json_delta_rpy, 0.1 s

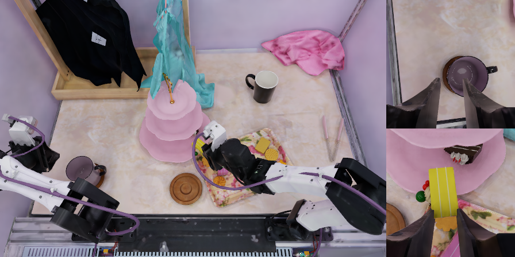R 234 -30 90, 68 59 -43, 66 -75 1, 29. L 175 432 206, 79 -13 -60, -11 -99 8, 29. Camera -180 -23 954, 50 4 -86, 1 -100 -5

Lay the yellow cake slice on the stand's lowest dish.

{"right": {"position": {"x": 8.3, "y": 7.3, "z": -2.3}, "rotation": {"roll": 0.4, "pitch": -0.3, "yaw": 0.1}, "grip": 0.00}, "left": {"grip": 0.34}}
